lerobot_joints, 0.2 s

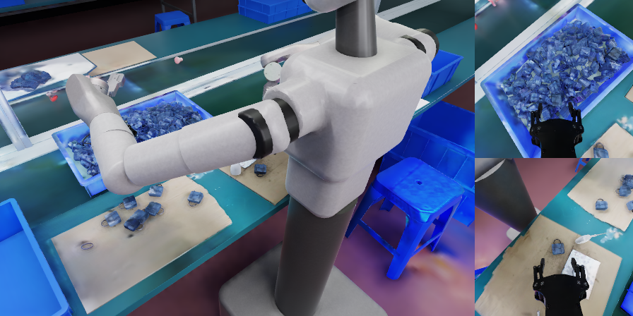R joints 76 41 -104 -96 25 2 60, 286 -55 69, -36 43 -83, 76 65 1, 70. L joints -58 42 50 -61 -18 49 -48, 613 311 109, 45 -26 -86, -62 -78 -9, 69. Camera -306 527 742, 59 -47 -65, -62 -78 0
{"right_j1.pos": 76.4, "right_j2.pos": 40.5, "right_j3.pos": -104.2, "right_j4.pos": -95.9, "right_j5.pos": 24.7, "right_j6.pos": 1.6, "right_j7.pos": 60.2, "right_grip.pos": 99, "left_j1.pos": -58.0, "left_j2.pos": 41.9, "left_j3.pos": 50.2, "left_j4.pos": -60.5, "left_j5.pos": -17.5, "left_j6.pos": 48.7, "left_j7.pos": -48.1, "left_grip.pos": 99}

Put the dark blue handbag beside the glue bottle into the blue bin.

{"right_j1.pos": 76.1, "right_j2.pos": 39.7, "right_j3.pos": -104.6, "right_j4.pos": -95.4, "right_j5.pos": 24.0, "right_j6.pos": 0.6, "right_j7.pos": 60.5, "right_grip.pos": 100, "left_j1.pos": -58.0, "left_j2.pos": 41.9, "left_j3.pos": 50.2, "left_j4.pos": -60.5, "left_j5.pos": -17.5, "left_j6.pos": 48.7, "left_j7.pos": -48.1, "left_grip.pos": 100}
